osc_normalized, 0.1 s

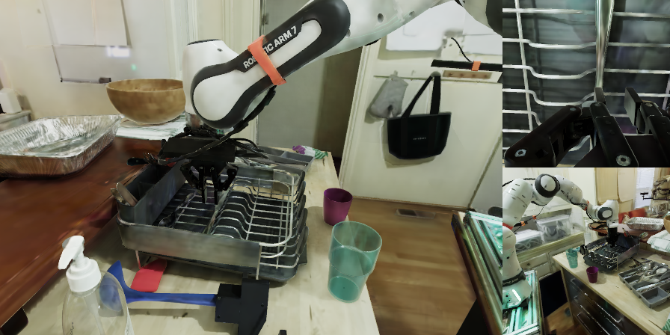R 704 140 104, 0 -1 -100, 96 30 0, 23. Camera 385 621 465, 37 -82 -44, -91 -42 3

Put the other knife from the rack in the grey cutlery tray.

[-0.013, -0.004, -0.040, 0.000, 0.000, 0.000, 0.47]
